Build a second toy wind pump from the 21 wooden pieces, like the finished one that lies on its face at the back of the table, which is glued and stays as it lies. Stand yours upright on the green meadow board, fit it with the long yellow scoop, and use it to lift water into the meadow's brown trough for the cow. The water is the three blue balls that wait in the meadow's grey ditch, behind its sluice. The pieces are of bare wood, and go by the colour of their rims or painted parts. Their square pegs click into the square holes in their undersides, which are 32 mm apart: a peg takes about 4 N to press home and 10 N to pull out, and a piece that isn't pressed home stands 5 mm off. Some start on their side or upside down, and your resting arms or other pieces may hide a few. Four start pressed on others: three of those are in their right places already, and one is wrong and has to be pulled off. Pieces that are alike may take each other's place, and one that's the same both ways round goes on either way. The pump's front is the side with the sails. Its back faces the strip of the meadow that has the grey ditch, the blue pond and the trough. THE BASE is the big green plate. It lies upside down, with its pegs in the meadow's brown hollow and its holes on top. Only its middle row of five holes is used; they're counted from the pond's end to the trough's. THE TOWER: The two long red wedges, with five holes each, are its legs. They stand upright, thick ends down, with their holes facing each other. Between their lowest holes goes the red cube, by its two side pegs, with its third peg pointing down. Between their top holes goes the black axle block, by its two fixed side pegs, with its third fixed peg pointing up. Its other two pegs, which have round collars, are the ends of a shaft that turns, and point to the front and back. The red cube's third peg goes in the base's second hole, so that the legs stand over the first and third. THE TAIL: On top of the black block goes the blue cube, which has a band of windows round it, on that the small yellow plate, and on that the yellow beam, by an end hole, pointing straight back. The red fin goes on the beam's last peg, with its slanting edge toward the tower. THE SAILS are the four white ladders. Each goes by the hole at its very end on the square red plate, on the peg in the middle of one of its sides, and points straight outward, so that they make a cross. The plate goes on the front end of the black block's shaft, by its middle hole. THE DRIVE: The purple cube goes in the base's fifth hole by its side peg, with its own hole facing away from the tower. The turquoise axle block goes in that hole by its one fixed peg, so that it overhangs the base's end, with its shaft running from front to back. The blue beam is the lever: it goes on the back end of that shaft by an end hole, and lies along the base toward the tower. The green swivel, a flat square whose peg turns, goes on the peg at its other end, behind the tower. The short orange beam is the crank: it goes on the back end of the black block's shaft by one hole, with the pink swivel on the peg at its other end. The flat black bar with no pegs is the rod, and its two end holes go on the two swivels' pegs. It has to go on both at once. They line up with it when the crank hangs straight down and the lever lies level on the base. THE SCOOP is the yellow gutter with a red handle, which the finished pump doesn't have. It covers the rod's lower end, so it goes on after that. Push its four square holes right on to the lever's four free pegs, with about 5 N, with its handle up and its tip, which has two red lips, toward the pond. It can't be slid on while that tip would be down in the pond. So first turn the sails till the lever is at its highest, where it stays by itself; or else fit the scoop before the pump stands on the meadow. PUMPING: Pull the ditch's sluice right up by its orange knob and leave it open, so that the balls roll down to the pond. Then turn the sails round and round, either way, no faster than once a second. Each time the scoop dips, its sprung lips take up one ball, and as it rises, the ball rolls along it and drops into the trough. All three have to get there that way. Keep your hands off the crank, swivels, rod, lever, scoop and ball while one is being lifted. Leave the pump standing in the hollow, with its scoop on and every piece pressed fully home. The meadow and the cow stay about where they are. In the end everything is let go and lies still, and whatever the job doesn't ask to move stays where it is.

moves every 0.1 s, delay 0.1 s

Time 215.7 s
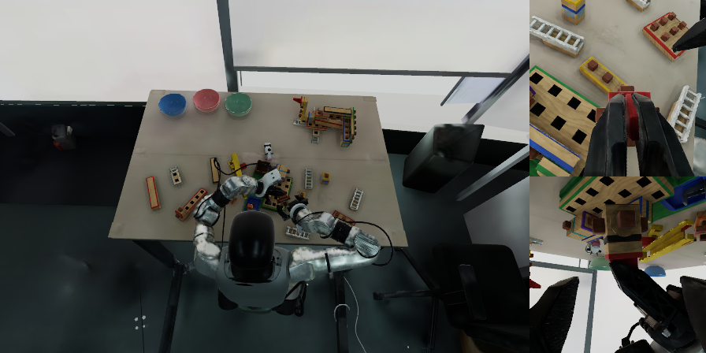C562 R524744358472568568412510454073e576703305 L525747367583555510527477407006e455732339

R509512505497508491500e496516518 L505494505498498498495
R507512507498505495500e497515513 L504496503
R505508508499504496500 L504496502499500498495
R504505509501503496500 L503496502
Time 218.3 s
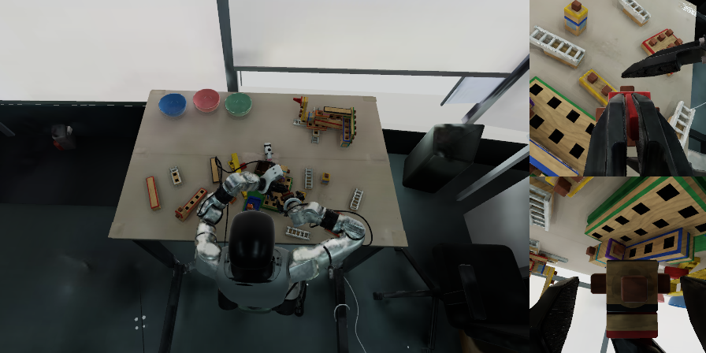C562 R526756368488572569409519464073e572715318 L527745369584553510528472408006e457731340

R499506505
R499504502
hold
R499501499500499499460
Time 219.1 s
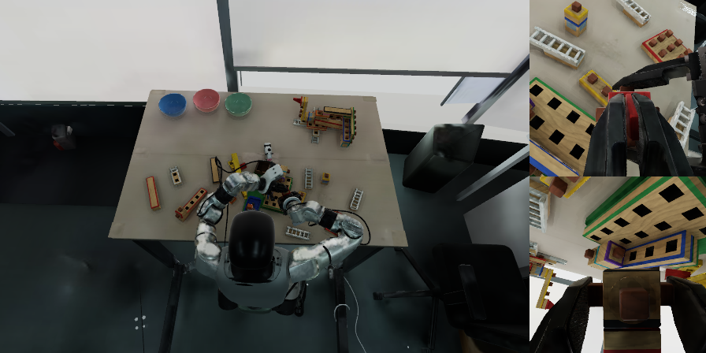C562 R525757369488572569409519464053e571717319 L527745369584553510528472408006e457731340

R501500500501500499460
hold
hold
hold
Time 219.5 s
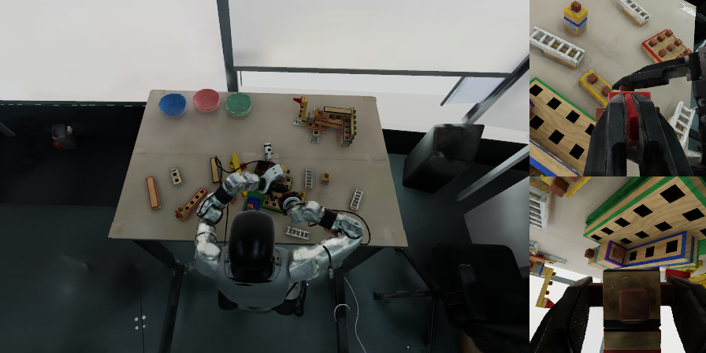C562 R526757369488571569409520464053e571717319 L527745369584553510528472408006e457731340

hold
R501503498499500500490 L501497501501499499495
R502506496497500499490 L501494502
R503508495496500499490 L501491503502500498495
R503510494496500498490 L501489504503500497495
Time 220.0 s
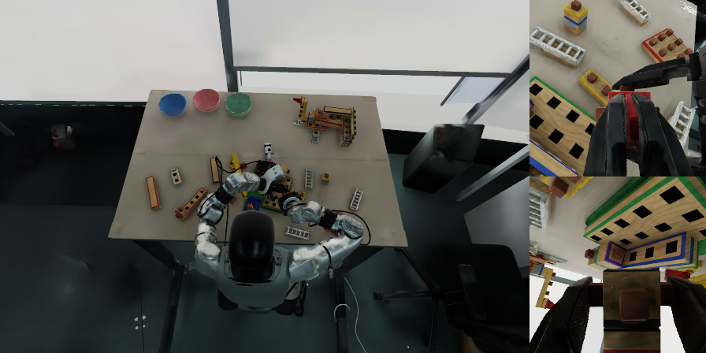C562 R526757369488571569409520464053e571717319 L527745369584553510529473408006e457731340

R503510494496500498490 L501488505503500496495
R504512493495500497490 L502486506504499496495
R505515491494500497490 L502484506505499495495
R505516490494499497490 L503482506505499495495
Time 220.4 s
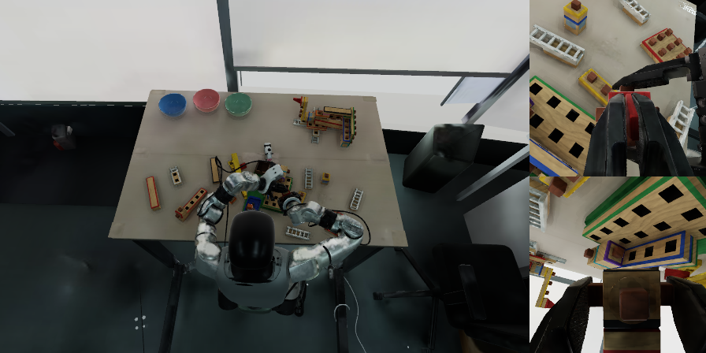C562 R525757369488571569409520464053e571717319 L527745369584553510529472408006e457731340

R505516490493499497490 L503481506505500495495
R505516490493499497490 L503481506505500495495
R506516490493500497490 L503482506505500494495
R506516490493500497490 L503482506505500494495
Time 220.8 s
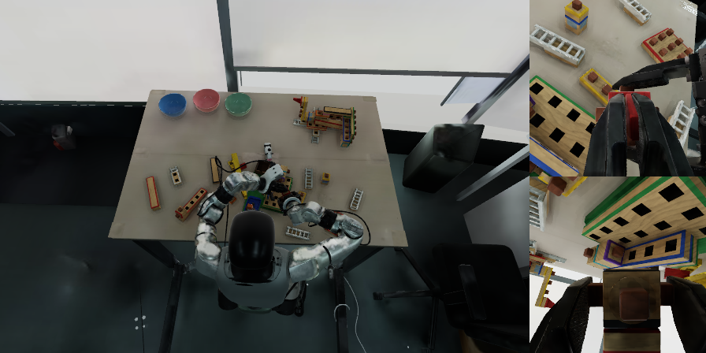C562 R525757369488571569409519464053e571717319 L527745369584554510529472408006e457730340

R506516490493500496490 L503482506505500494495
R498502497 L501494501
R497500499
R497500499
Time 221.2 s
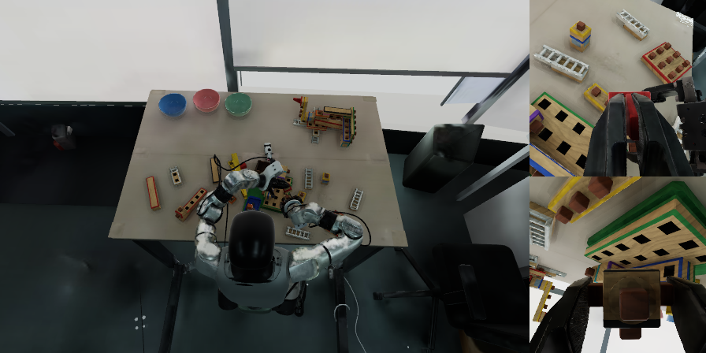C562 R528762366491576564410521463053e571717318 L528740371587548513528475407006e457729341

hold
hold
hold
hold
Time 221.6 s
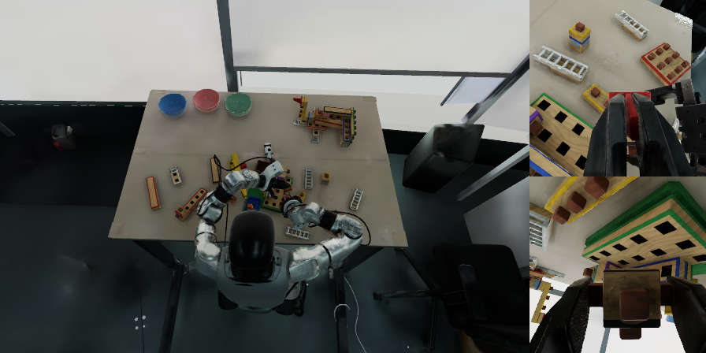C562 R527762366491576564410521462053e572716318 L528740371587548512527475407006e457729341

R502489490
R504478480499501501490
R503477479
R504485482495505505490
R508491483490511507490
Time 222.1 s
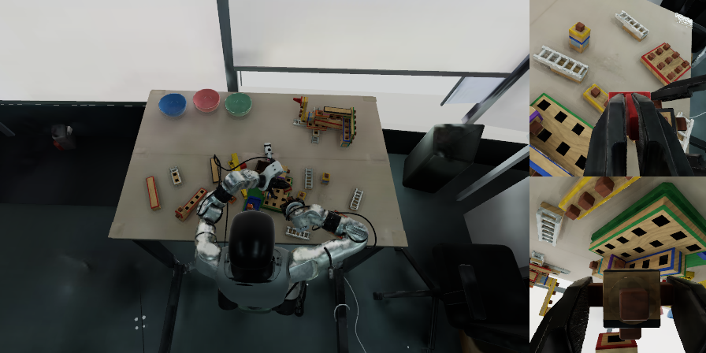C562 R529756360491577563408519464053e574712315 L528740371587548512527475407006e457729340

R511496487488516509490
R510501489487516509490
R510506493487517509490
R512508494486518509490
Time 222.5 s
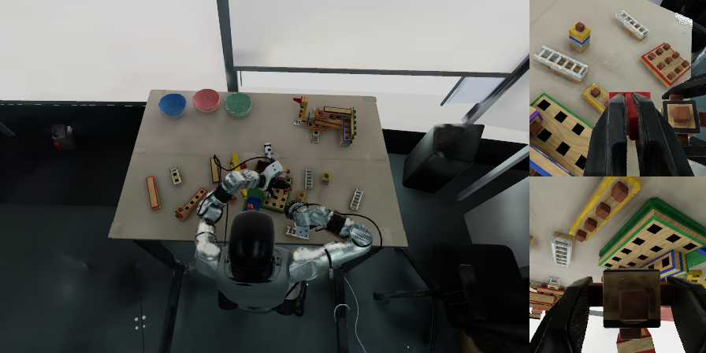C562 R532755356494585553402505480053e575709311 L528740371587548512527475407006e457729340

R512509495486518509490
R513510495486518509490
R512510496486517509490
R512509496486518509490
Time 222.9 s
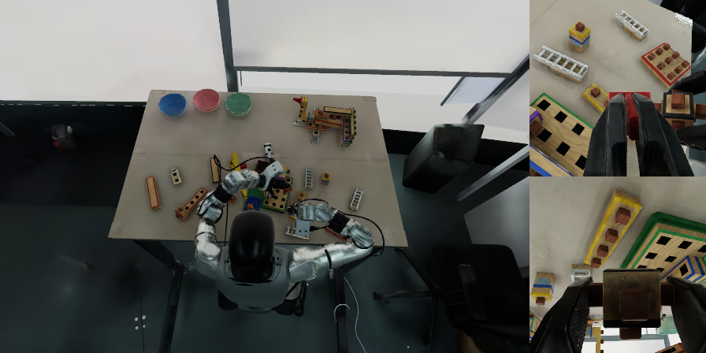C562 R537758355494591540400493502053e575708310 L528740371587548512527475407006e457729340

R511508496486518510490
R511508495487518510490
R511507495487518510490 L493494492500503501495
R510506496487518511490 L486488484499506502495
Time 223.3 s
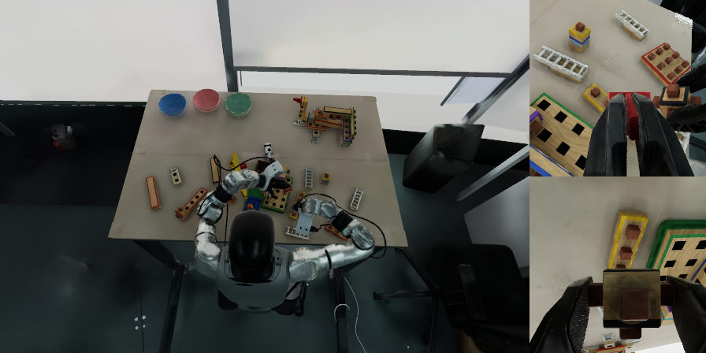C562 R540760353490596528404483524053e576708309 L527739371587548513527475407006e456729340

R509505497489516510490 L483495471498508503495
R508504497490514509490 L487503462497509503495
R507503497492512507490 L488509459498509503495
R507503497491514509490 L496514468499499506495
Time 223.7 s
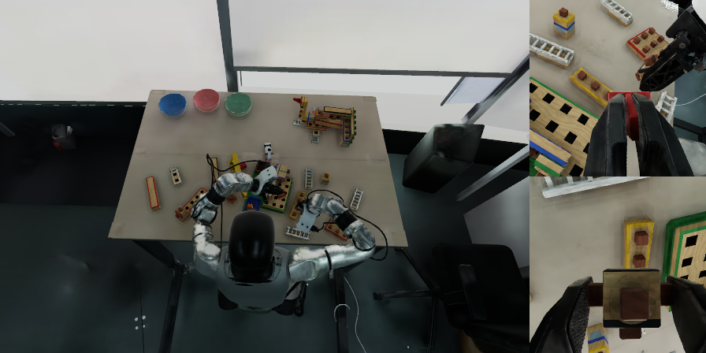C562 R543761353484597519412477542053e576708308 L521740360586552504520474405006e453732339

R508503496489516510490 L504519476499490508495
R509502497489518511490 L510519486499484509495e519519496
R509501497489518511490 L507518496501482510495e507507498
R509500497489518512490 L510518500500481509495
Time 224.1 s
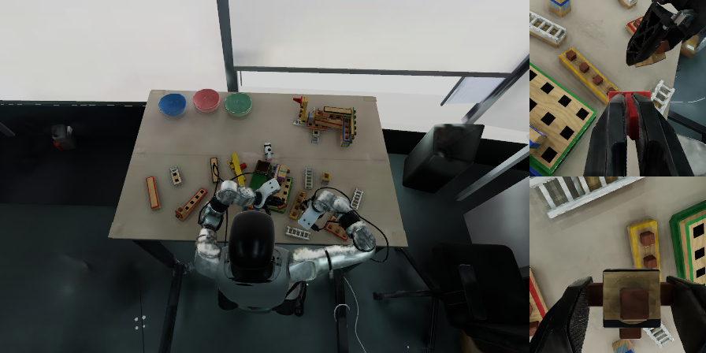C562 R545762352475596512426473561053e576708307 L522745356578559521539480410006e458738336

R509500497489518512490 L516518499499482508495
R510499498490518512490 L515519501499481508495
R510498498491518512490 L514519503499481508495
R511497499491519513490 L513519504499480508495
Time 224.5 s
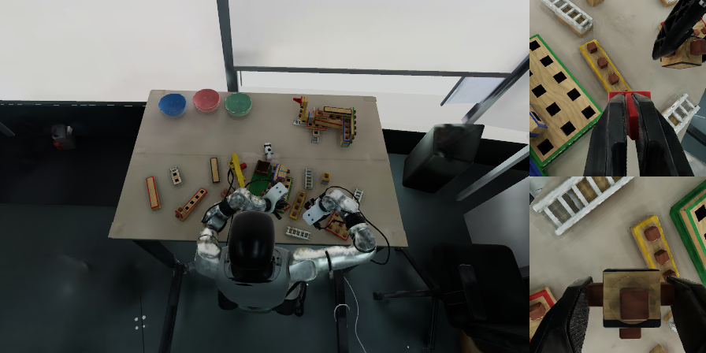C562 R548762351464593507445472579053e577709305 L528750357566564538560485421006e462740336

R511496500492519513490e502504494 L512519506500480509495
R512495501492519513490 L512520507501479509495
R511492504494518513490 L511521509501478509495
R511489506496518514490 L510522508501478509495
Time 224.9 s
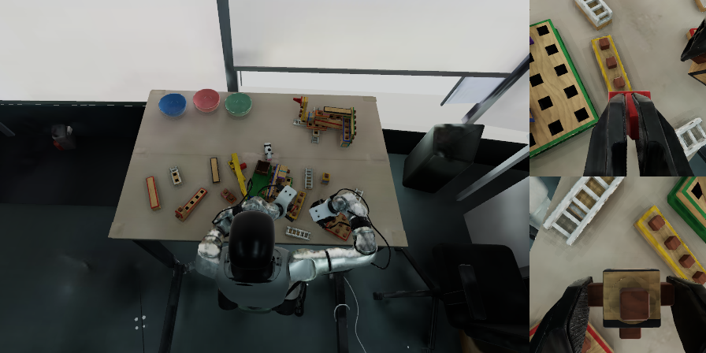C562 R553762350452587507468475591053e577710304 L533755358550569552578490438006e472742333

R512491504495518514490 L509522509502479510495
R514491504495519514490 L508529507502482509495
R515490504495519514490 L506535507502485508495
R517490504496520514490 L502526504502491505495
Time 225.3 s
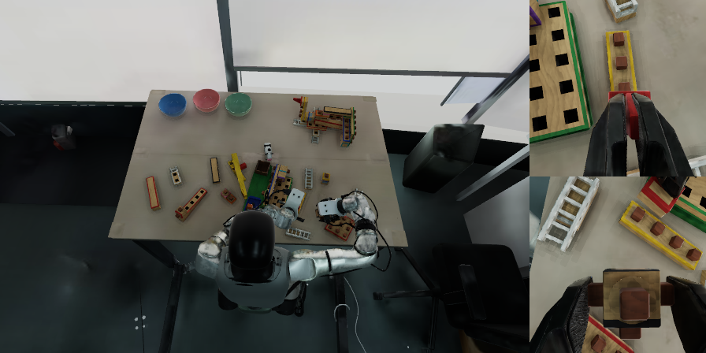C562 R557760351440579513492478597053e578710302 L537764361531572562591498458006e479743330

R518489504497520513490 L501512501502497503495
R520488504498520513490 L501503499
R520487504498519513490 L502502497
R523486504499520513490 L502502497
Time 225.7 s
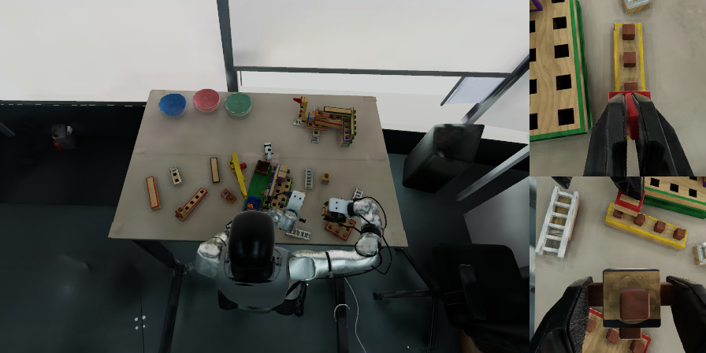C562 R562757352432569524518484597053e578711301 L536767362527572564592500461006e481744328

R524485504500520513490 L502502497
R527484503501520513490 L502502498
R527482503502520513490 L501501498
R530481503503521513490 Le503503495
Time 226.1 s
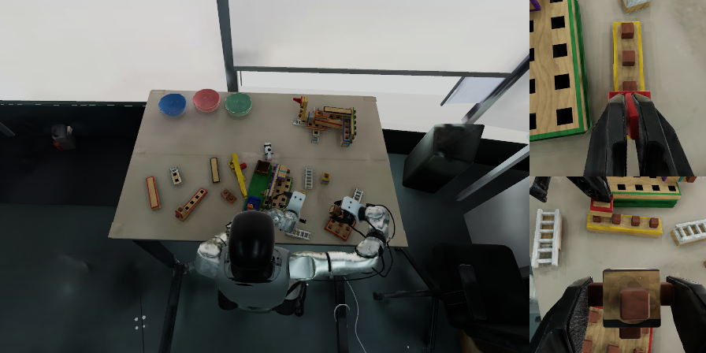C562 R570753352429558540542489590053e578711299 L537767361527572564592501460006e481744328

R531480502503521512490 Le503504495
R533479502505521512490
R533479501505520511490 L500498502
R533480501505519510490
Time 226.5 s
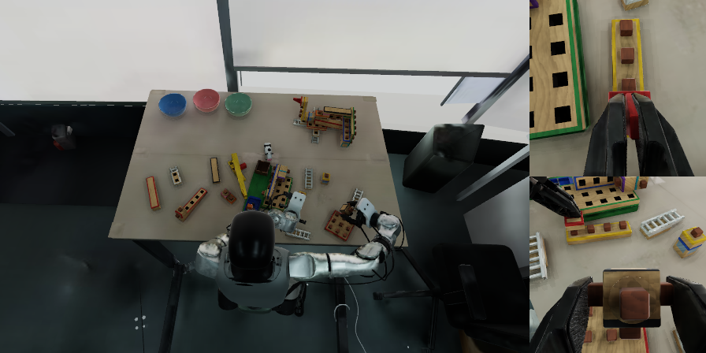C562 R580747352433545559563495577053e578712297 L537768361527572564592501460006e482745327

R529483500504517509490
R525486499504515507490
R517490499503509504490
R514491500502507503490
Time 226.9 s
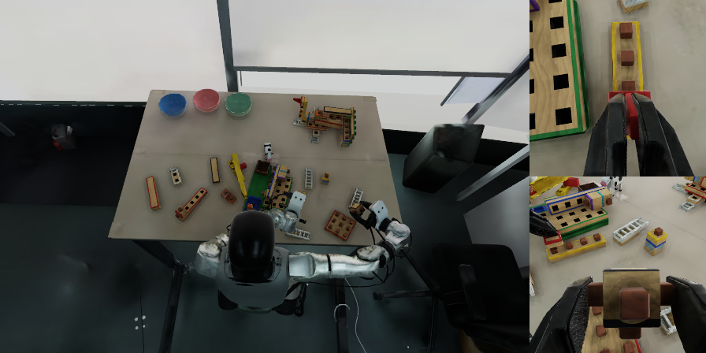C562 R587743352439536571575499566053e579713295 L537767361527572564592501460006e482745327

R514492499501507502490
R514493498501508502490e501503492
R513494498501507502490e501504492
R513491500502506501490
